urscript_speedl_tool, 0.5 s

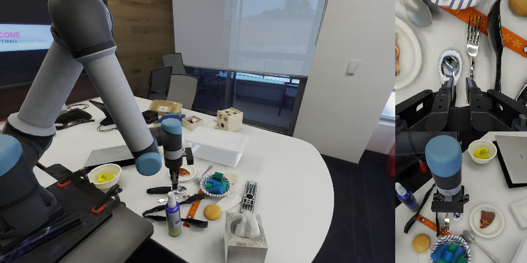R -107 588 641, -2 100 0, 15 1 -99, 19. Camera 658, 0 46 89, 100 1 0

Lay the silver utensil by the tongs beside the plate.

speedl(in_tool([0.000, -0.005, 0.000, 0.00, 0.00, 0.01]), a=5)
rq_move(199)
